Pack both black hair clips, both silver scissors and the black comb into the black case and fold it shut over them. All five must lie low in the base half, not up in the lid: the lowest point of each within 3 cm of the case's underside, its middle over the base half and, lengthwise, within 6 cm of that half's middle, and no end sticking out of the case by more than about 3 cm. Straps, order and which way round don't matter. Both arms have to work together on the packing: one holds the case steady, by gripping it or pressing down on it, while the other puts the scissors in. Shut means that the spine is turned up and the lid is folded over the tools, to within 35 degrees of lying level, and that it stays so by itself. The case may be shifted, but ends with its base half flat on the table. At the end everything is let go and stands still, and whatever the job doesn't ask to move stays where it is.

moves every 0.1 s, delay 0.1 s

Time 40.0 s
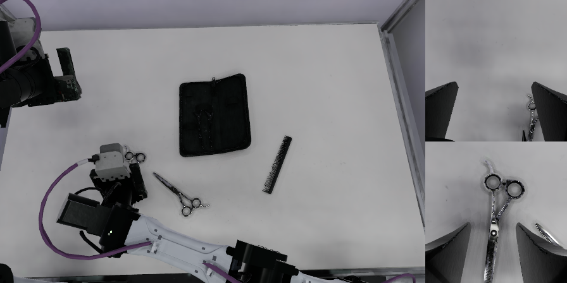C573 R446682286487558581599499517053 L414645327490578562599502513087

R499509495 L500497503
R499510495 L500497502
R500512494 L500498502
R501514494 L500498502
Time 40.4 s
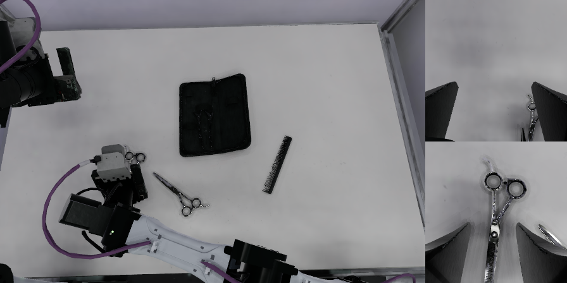C573 R445684286486557581599500516053 L414645327490577562599502513087

R501511494 L500498502
R501507494 L500498502
R500504494 L500498502
R500502494 L500498502
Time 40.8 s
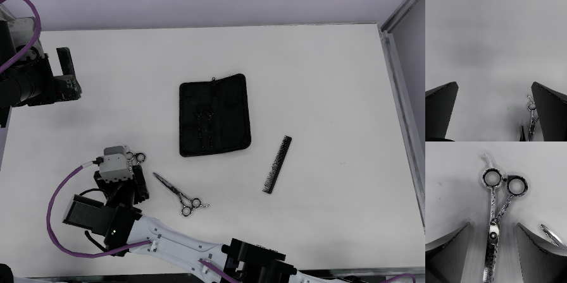C573 R446687286487557581599500516053 L414645327490577563599502513087

R501502494 L500498502
R501502494 L500498501
R501502494
R501502494
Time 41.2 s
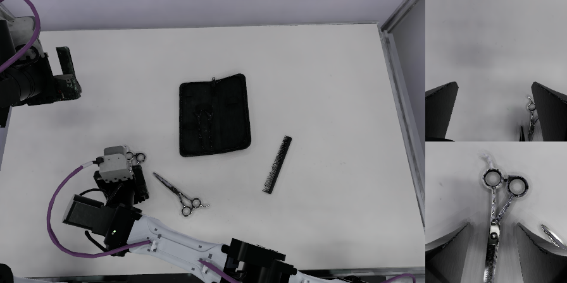C573 R445687286487557581599500516053 L414645328490577563599502513087

R501502494
R501502494
R501502494
R502502496
R501502496
R501502496
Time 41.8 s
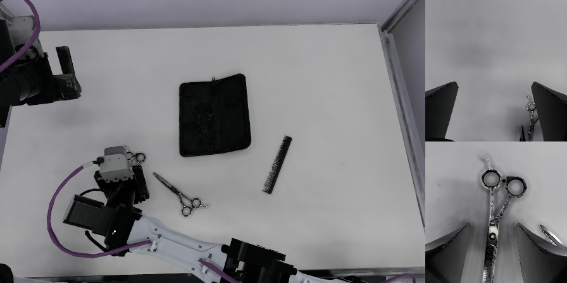C573 R446687286487557581599499516053 L414644328490577563599502513087

R501501496
R501501496
R500501496
R500501496
R500501496
R500501496
R500501496
R500501496
R500504496
R500508497
R501508498
R502507499
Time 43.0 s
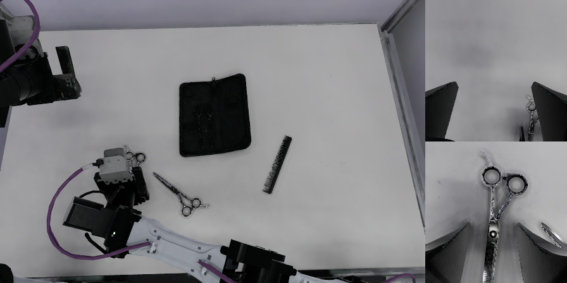C573 R446687285487556582599499516053 L414644328490577563599502513087

R502507499499500499460
R502507499498499499460
R502507498498499499460
R501507498497499499484
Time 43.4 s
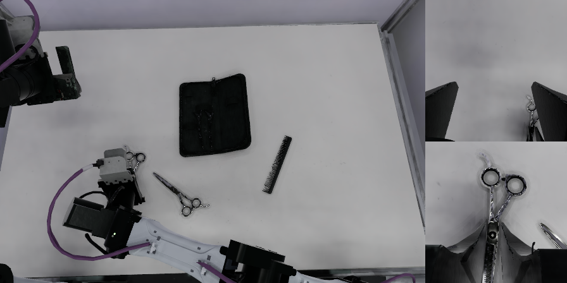C573 R446687286488555583599499515015 L414644328490577563599502513087

R500507497497499499488
R501507497497499499488
R501507497497498499488
R501496498497499499490
R501484497497499499490
R507472494497497498490
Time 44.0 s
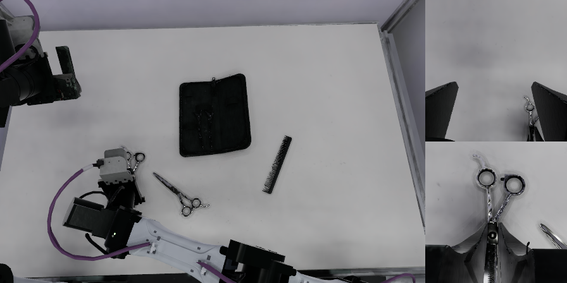C573 R446687286488555583599499515012 L414644328490577563599502513087

R512459492497495499490
R511456493498495501490
R521453488498491502490
R525452486499488505490
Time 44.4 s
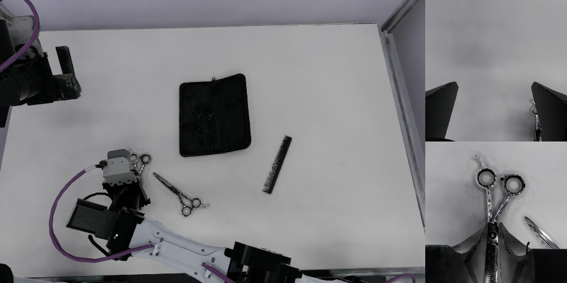C573 R451685284491557582598493516012 L414644328490577563599502513087

R532456483499486506490
R514458489500488509490
R509458492501487511490
R511462493501486511490
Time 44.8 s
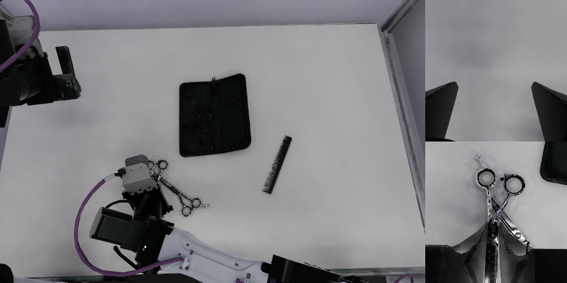C573 R464680279487559579597489524012 L414644328490577563599502513087

R526468489500485508490
R517466494500487508490
R515463500501487511490 L506502502
R518465503501487511490 L512504503
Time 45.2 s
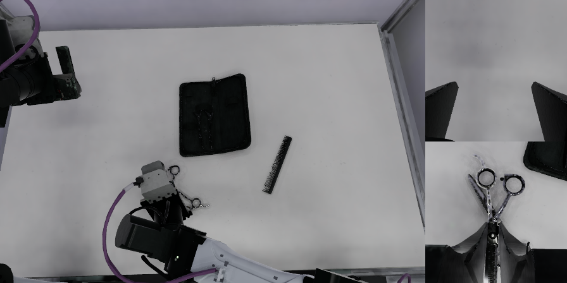C573 R473677274479560577594490534012 L414644328490577563599502513087

R531472501500485508490 L517505505
R521472502501487508490 L515505505500500500500
R517471506501486509490 L524507507500501500500
R517474508501485509490 L530507509
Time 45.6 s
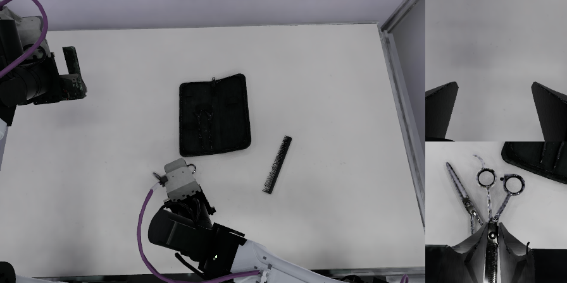C573 R485674275470560574590493542012 L417646329492577563599501511087

R528479508501483508490 L537509512501500500500
R520478508501486507490 L529507510
R518476509502484508490 L529508510501499501500
R515477510503483509490 L529507511
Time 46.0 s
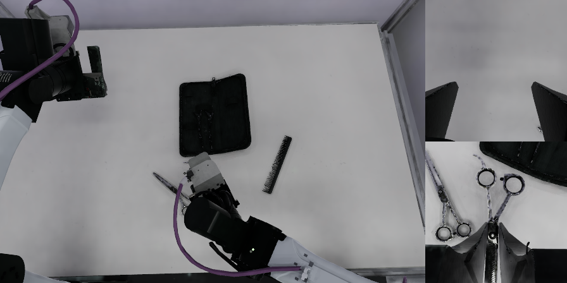C573 R497673277464562570587494549012 L427649331495578562600500507087

R526481510502481508490 L536507514502498502500
R525481511503483507490 L544510514502500501500
R515478509504483508490 L544512513
R506478506504483508490 L540511513501498501500
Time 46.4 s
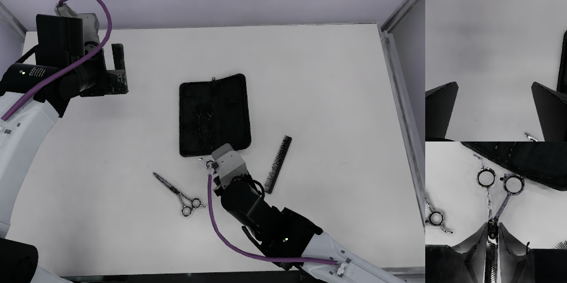C573 R508672280458563566582496556012 L439652335497578563600500504087

R498481503504485507490 L539510514501498501500
R493481502504488507490 L540510513
R489481501504491507490 L539511511501498502500
R489482501504493507490 L540514508500498502500
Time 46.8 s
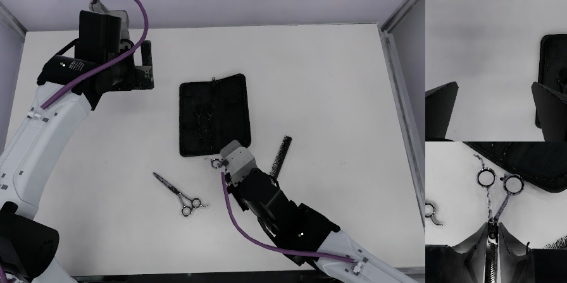C573 R512672281453563562578497563012 L452655341499577564600500502087

R490481502504494507490 L539516507500498502500
R490481503504494507490 L537517506500498502500
R490481503504494507490 L533520502499497502500
R491481503504495507490 L528520500499497503500
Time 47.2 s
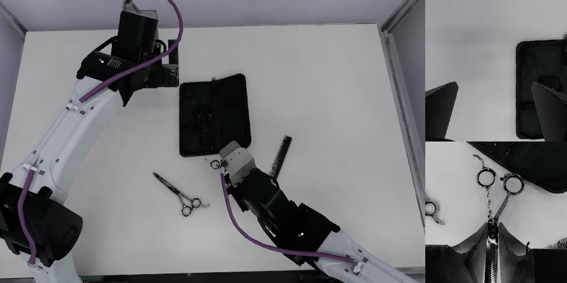C573 R511672281452563561577497564012 L465660344501577564600499499087

R491481503504495507490 L523519499500496503500
R491481504504495507490 L518515499500496503500
R491481503504495507490 L514512500501496502500
R491481504504495507490 L511508501501496502500
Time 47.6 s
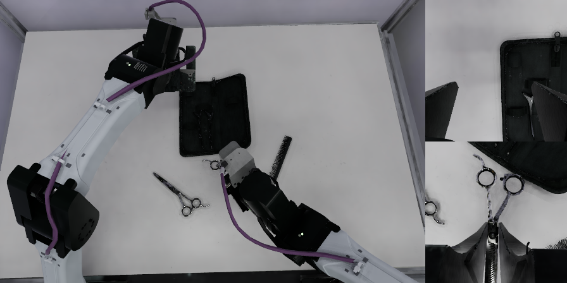C573 R511672281452563561577497564012 L473666345501578563600500498087

R491481504504495507490 L509507500501496502500
R491481504504495507490 L508506500502496502500
R491481504505495507490 L508507499501496502500
R492481504505496507490 L507507499501497502500
